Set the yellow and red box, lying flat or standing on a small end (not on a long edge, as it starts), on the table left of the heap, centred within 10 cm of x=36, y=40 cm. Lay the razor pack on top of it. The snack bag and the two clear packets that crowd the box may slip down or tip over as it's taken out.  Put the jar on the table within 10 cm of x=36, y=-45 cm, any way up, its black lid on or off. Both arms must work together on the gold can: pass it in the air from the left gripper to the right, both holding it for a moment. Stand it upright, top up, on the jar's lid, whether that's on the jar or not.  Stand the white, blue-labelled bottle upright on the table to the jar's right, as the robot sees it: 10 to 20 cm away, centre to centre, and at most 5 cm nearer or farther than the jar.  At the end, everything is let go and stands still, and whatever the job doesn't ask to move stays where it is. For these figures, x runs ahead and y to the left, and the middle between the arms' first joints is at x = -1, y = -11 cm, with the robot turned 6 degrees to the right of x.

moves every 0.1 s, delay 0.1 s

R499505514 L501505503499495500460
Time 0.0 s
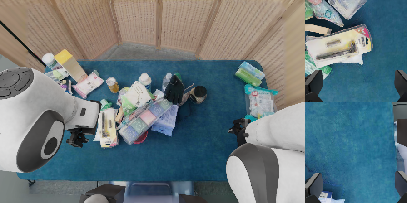C568 R564639262498600498487498401085e551553148 L440639279500600498490498400085e427553163

R498510528500501500500 L502510507499490499460
R498510526 L503509507499492499460
R498509525 L503509507499492499461
R497506527501501500500 L503508506499489499470
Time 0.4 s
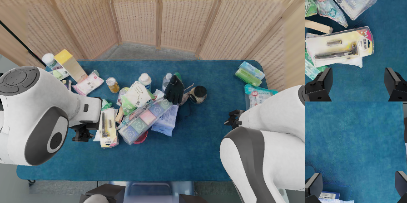C568 R564642272499600498486498401085e552549159 L441642281502600497503497400052e428552167

R496511536 L503512509499488499480
R497511526499501500500 L503509507499492500490
R498508524500502500500 L503508506499492500500
R498506527 L503509507499489499500
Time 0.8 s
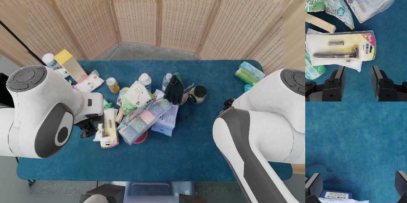C568 R563646283499600499484498401085e553547172 L442646283503600496518496402032e429550171

R497512536 L503513509498488499500
R498511526500501500500 L502509507499492499500
R498507524 L503507507499492500500
R497506527501501499500 L503508507499489499500
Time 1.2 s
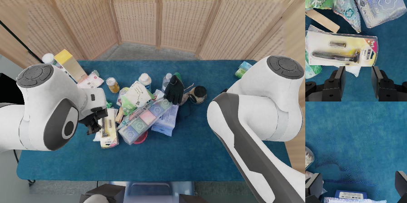C568 R562650294499600500483499401085e554546185 L443650286505600495532494405032e431548177

R496512537500502499500 L504513509498488499500
R498512527 L503509507499493499500
R499508523 L502507506499493500500
R499506526 L503508506499489499500
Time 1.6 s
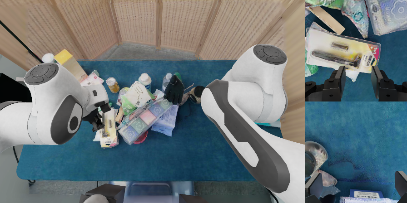C568 R561654305499600500481499402085e555548197 L444654289507600494544492411032e432547182

R497512536500501500500 L503513509499487499500
R498512527 L503510507499492499500
R498508524500501499500 L503508507499492500500
R498506527 L504508507499489499500
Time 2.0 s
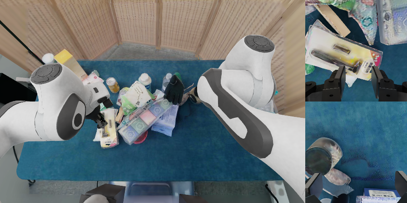C568 R561658317499600500480500402085e556551208 L445658291508599494557490419032e432547187

R497512537500501500500 L503513509499488499500
R499512526 L502510506499493499500
R500512521500501500500 L502508507499492500500
R498514522 L504509508499488499500
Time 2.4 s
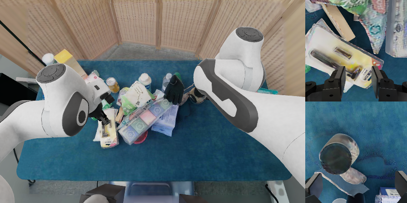C568 R560662328499600500479500402085e557556219 L446662294510599494568488428032e433546192

R497522530500501499500 L504514510498487499500
R498528523 L504516511498486499500
R500524511 L504514511498486499500
R500518504 L504511509499488499500
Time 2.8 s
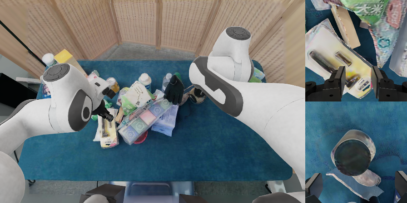C568 R559673336500600499478499403085e557560227 L448668298513599493581486444032e433546199

R500509503 L504511508499489499500
R500503502 L503510508499489499500
L503511507499490499500
L502509507499492499500
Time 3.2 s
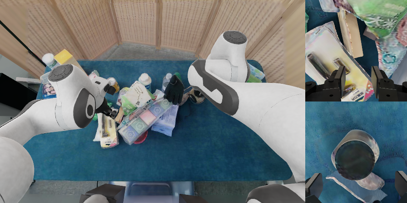C568 R559675337500600500478500403085e557561229 L449672301515599494589484458032e433546204

L502504504500496500500
L502503504499496500500
L502505503499495500500
L501507504499494499500
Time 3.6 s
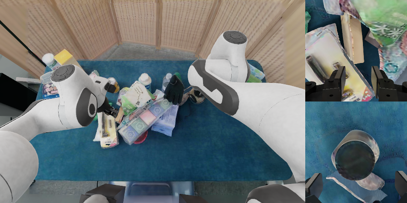C568 R559675337500600500478500403085e557561229 L449674302516599494592483464032e433547207

L502507505500494499500
L501504504500496499500
L501502502
hold
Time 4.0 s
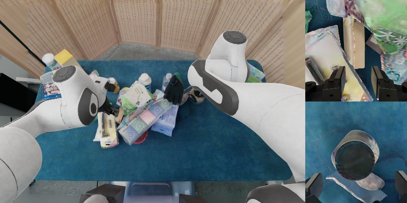C568 R559675337500600500478500403085e557562229 L450676304517598495594482470032e433547210

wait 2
R502511501 L503515501499500498500
R504523502 L506529501498500496500
R504529504 L506534502498500496500
R503525504 L505526502
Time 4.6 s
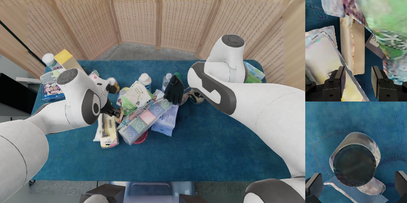C568 R561683337500600499477499403085e558563231 L451686304521597492593478470032e433548216

R501515502 L505515501
R501513502 L504515499
R500516501 L503516499
R500517502 L502516500
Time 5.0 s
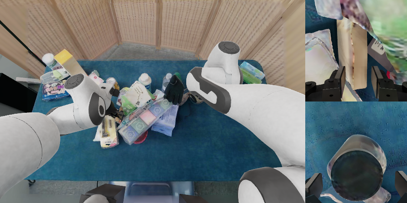C568 R561689337500600499477499403085e558566235 L452692304521597492593477470032e433550223

R500510501501500500460 L502509500501500500468
R501502502501501500460 L501502500501500500468
R501498501500501500460 L500498500501500501472
R500499500500500500460 L500500499500500502480
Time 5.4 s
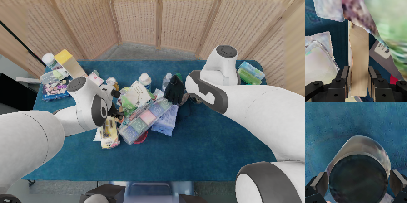C568 R561691337500600500477500403065e558567236 L453694304521598493593478470019e433551225

R499500500500500500460 L499501499500500503482
R500501500500500500460 L499501499500500503482
R500500500500500501460 L499496500496499502482
R500500500500500501460 L499490500491498502490
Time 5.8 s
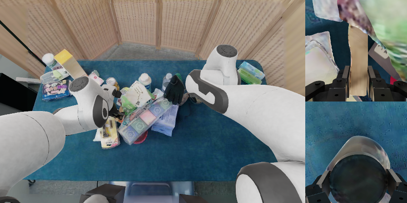C568 R561691337500600500477500403062e558567236 L453694304519598492594480471019e433551225

L498483501485498502490
L499480503483497503490
R499494501 L497479495484497502490
R499487501 L495479487486497501490
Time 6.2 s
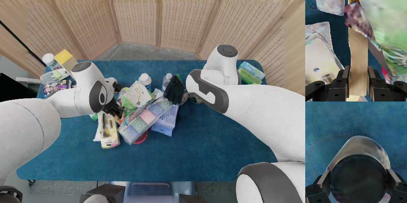C568 R561691337500600499477499403062e558567235 L453686303517594471595477480019e433552227

R499475501 L491479477487497500490
R500468500 L489478475488497499490
R500462500 L488477475490497499490
R500459500 L488477476492497500490
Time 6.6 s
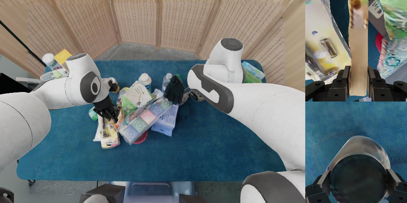C568 R561680337500600500477500403062e558563231 L449678294519588456596473489019e432550223

R499460500 L485469482500500501490
R499464500 L482462487507503503490
R500482500 L484469492508502503490
R500495500 L491484493504501502490
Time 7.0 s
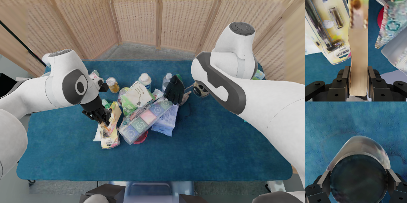C568 R561666337500600500477500403062e557560227 L442664288517590461596476486019e431547212

L495497499502501501490
L496495500503502501490
R500497502 L496491499503501501490
R500497502 L495492497502501501490
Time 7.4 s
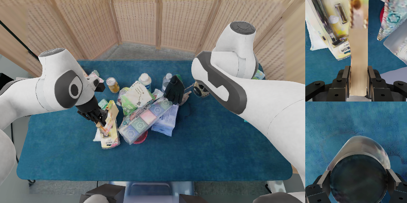C568 R561667337500600499477499403062e557560226 L441662288515592464596478484019e431547206

L495494498502501501490
L496494498
L497496498
L498499498
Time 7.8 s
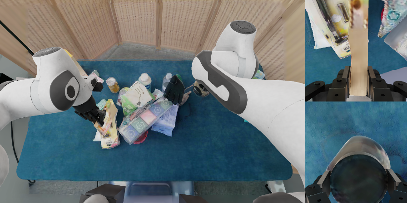C568 R561666338500600500477500403062e557560226 L440660288514593465596478483019e432546203

hold
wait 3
R504500485 L487503497501500496490
R509500471 L475507494502500491490
R508500474 L478507494502499492490
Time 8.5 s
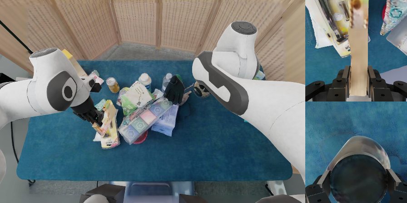C568 R563666332500600499477499403062e558558224 L435661287519592466595473482019e431546202

R507500478 L479507493502499493490
R506502478 L480506494502500491490
R510501469 L468509491502499488490
R511499468 L464511491502499488490
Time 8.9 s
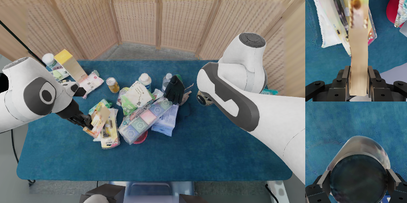C568 R566666322500600499477499403062e558554215 L423664283532590469591462482019e428546203

R509499470 L471510493502499489490
R508501470 L472509494502499489490
R509501470 L469509493502499488490
R510500469 L469509493502499488490
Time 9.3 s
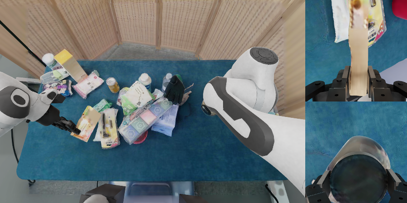C568 R569666309500600499477499403062e557550204 L411668280546584472584448482019e423547208

R510500470 L469509493502500489490
R509500470 L469509493502500489490
R509500470 L469509494501499488490
R509501470 L469510494501499488490
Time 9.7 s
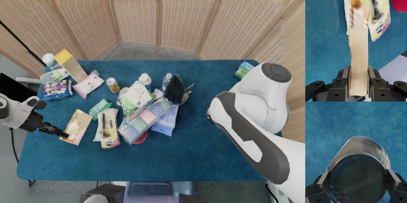C568 R573666297500600499477499403062e557547194 L397673276559576474575436481019e417550218

R510502470 L469512496501500488490
R509504471 L470513497501500489490
R509505471 L470515498500499489490
R507517478 L472517499499499489490
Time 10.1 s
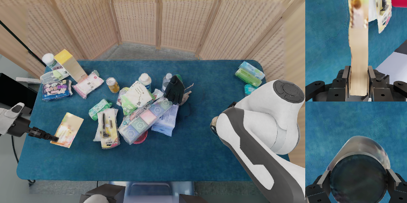C568 R577667284499600499477499403062e556546186 L384679274571566475564425481019e407558231

R505527486 L473518500498500488490
R504535491 L473519501498500489490
R503531496 L473521502498500489490
R503526499 L474521502498499490490
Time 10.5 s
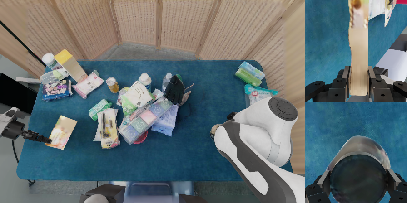C568 R578679279499600499477499403062e557546188 L373687273580554473551416484019e395572243

R501524502 L475521503497500490490
R500523501 L478521504497500491490
R500521501 L480520504497500491490
R499513501 L488518503499500495490
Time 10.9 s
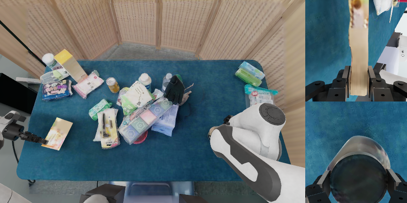C568 R579688279500600499477499403062e558547196 L364697274586542471540409488019e384587250

R499509501 L495516502
R499503501 L501509502
R500502500 L502506502
R500501500501500500523 L500504501500499499518
